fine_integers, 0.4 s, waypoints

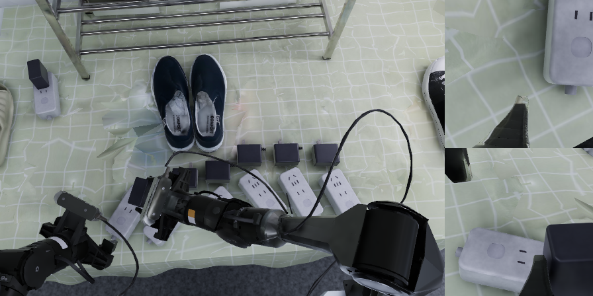R 220 130 102, 43 75 -50, 90 -39 20, 56. L 150 236 81, 35 -22 -91, -50 -87 1, 74. Camera -3 -6 854, 39 -2 -92, -7 -100 0
22046,12959,10209,-19454,-14437,-12810,5601,15024,23636,8129,28591,-7564,6113,7397

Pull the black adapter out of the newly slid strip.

22740,13363,11070,-18721,-17765,-12679,4992,20684,26417,10789,29610,-5880,6704,7426
